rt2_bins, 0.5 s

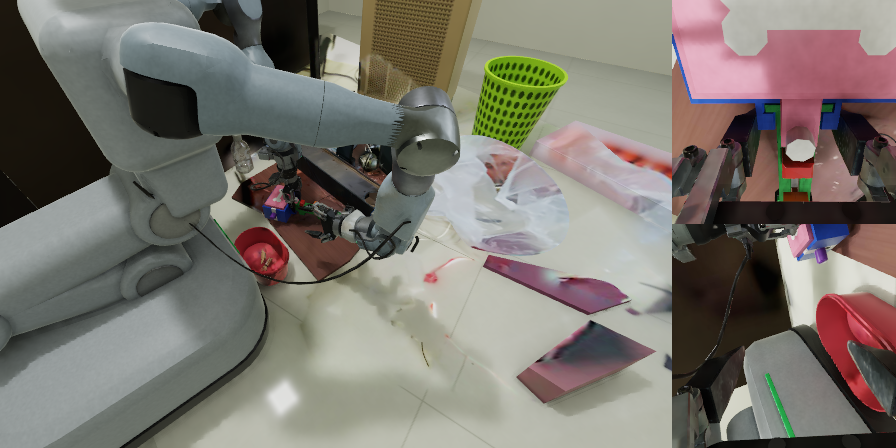R 247 -84 189, -32 89 -33, -4 -36 -93, 79. L 336 105 52, 4 -7 -100, 84 55 -1, 48. Camera -97 -660 893, 43 53 -74, 77 -63 0

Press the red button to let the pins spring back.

0 128 128 128 128 128 128 54 129 127 121 130 128 128 242
